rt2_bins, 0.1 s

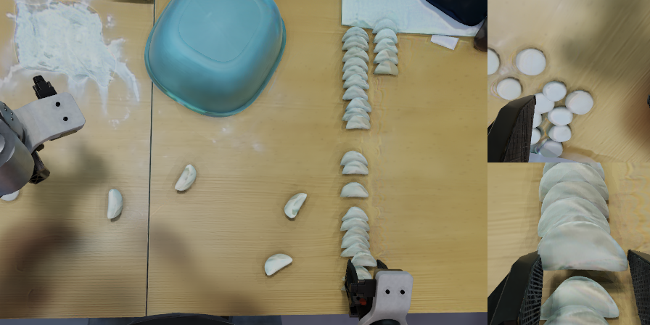R 125 -266 34, 78 -1 -62, -2 -100 -1, 40. L 272 205 111, 0 -2 -100, -86 -51 1, 56. Camera 135 4 865, 17 -10 -98, 0 -99 10

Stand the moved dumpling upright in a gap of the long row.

0 127 128 127 128 128 128 135 128 128 128 128 128 128 80
